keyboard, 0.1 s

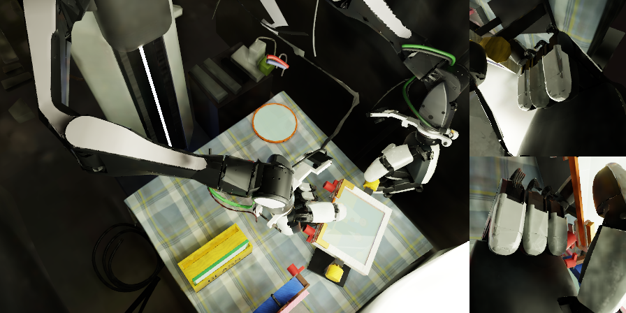R 204 792 249, 85 31 -44, 27 -95 -16, 13, tips 45 91 65, 45 52 70, 24 75 6, 38 73 -9, 50 73 -26. L 287 803 321, -65 11 -76, 41 88 -23, 25, tips 38 -97 71, 39 -45 74, 23 -73 11, 38 -72 -3, 48 -73 -18. Camera 924, 0 90 43, 100 0 0

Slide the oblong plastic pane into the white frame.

R> z13 L> x25
